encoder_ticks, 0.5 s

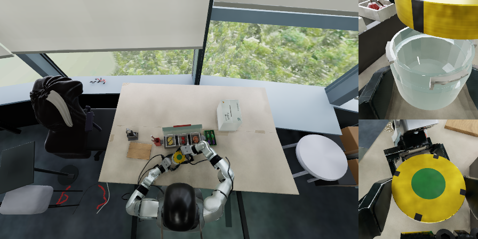R joints -66 -40 55 18 37 7 70, 264 13 87, -30 78 -54, 94 34 -3, 73. L joints -5 38 -25 -14 -25 7 -19, 265 34 22, 60 -76 -25, -78 -62 1, 68. Camera 62 0 1050, 43 2 -90, 3 -100 -1
1292,1588,2677,2250,2465,2124,2845,73,1994,2484,1768,1888,1765,2131,1831,68

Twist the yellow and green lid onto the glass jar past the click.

1281,1670,2688,2370,2437,2041,2882,62,1994,2484,1768,1888,1765,2131,1831,56
